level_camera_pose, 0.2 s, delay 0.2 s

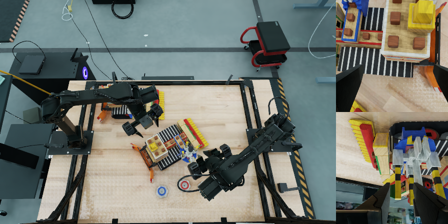R 143 819 200, -31 77 55, -87 0 -49, 25. L -79 830 312, 33 87 -37, -81 6 -59, 78. Camera 1016, 0 90 43, 100 0 0
R536705300469577555413500451025 L480707328533587463419506441078

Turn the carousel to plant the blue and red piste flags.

R536705300469577555413500451026 L479714326525587458414500448080
